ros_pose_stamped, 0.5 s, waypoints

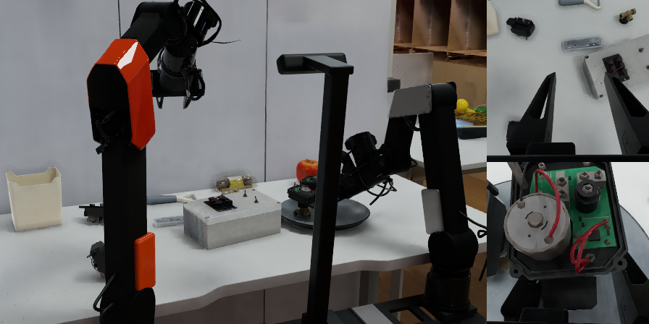R 373 -228 32, 72 43 -55, 51 -86 -1, 47. L 255 176 322, 75 -12 -65, -17 -99 -1, 43. Camera -902 494 528, 89 -36 -26, -38 -93 0
right_pose: {position: {x: 0.3729, y: -0.2279, z: 0.0323}, orientation: {x: -0.850, y: -0.228, z: -0.457, w: 0.128}}
right_gripper: {position: 0.0465}
left_pose: {position: {x: 0.2549, y: 0.1762, z: 0.3223}, orientation: {x: 0.905, y: -0.079, z: 0.417, w: 0.032}}
left_gripper: {position: 0.0434}

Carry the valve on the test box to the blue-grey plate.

right_pose: {position: {x: 0.3749, y: -0.2279, z: 0.0356}, orientation: {x: -0.845, y: -0.230, z: -0.466, w: 0.128}}
right_gripper: {position: 0.0326}
left_pose: {position: {x: 0.2550, y: 0.1763, z: 0.3222}, orientation: {x: 0.905, y: -0.079, z: 0.417, w: 0.032}}
left_gripper: {position: 0.0442}
